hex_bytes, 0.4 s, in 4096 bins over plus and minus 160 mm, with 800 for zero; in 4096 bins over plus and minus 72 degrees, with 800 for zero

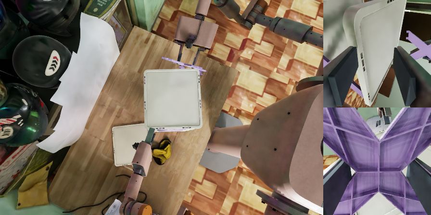R 91 716 282, -26 45 -86, -91 19 37, 54. L -45 802 10, 26 42 87, 0 -90 44, 35. Camera 1360, -1 99 15, 100 1 0

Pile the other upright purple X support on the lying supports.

4868A53FF6DB6CF9BFC926B8951844A8D82C7DD8F3
